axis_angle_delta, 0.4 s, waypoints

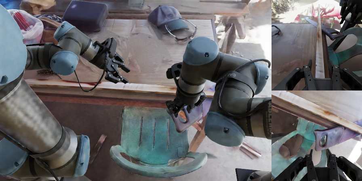R 237 -106 111, 1 0 -100, 40 -92 0, 48. L 397 128 105, 0 -67 -74, -100 -1 1, 58. Camera -117 -12 750, 56 12 -82, 12 -99 -6

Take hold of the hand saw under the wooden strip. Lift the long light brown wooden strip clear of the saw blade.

right position: -0.2 0.5 -0.8; rotation: 0.02 0.81 0.59 0.8; gripper: 4.7
left position: 0.0 -0.5 -0.4; rotation: 0.09 -0.39 -0.92 1.4
